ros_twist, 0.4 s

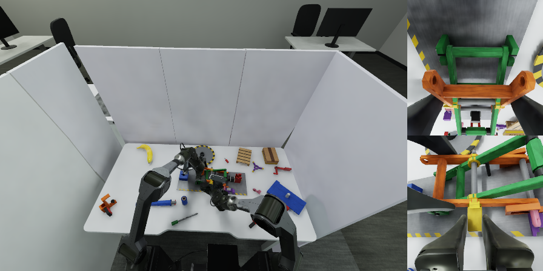R 337 0 55, 67 17 -72, -3 -97 -26, 19. L 413 41 64, -2 -41 -91, 100 -4 -1, 88. Camera -95 19 944, 68 4 -73, 5 -100 0

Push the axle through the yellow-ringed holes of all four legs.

right_twist: {linear: {x: 0.000, y: 0.000, z: 0.000}, angular: {x: 0.00, y: 0.00, z: 0.00}}
right_gripper: {position: 0.006}
left_twist: {linear: {x: 0.002, y: 0.003, z: 0.000}, angular: {x: 0.00, y: 0.00, z: 0.01}}
left_gripper: {position: 0.100}
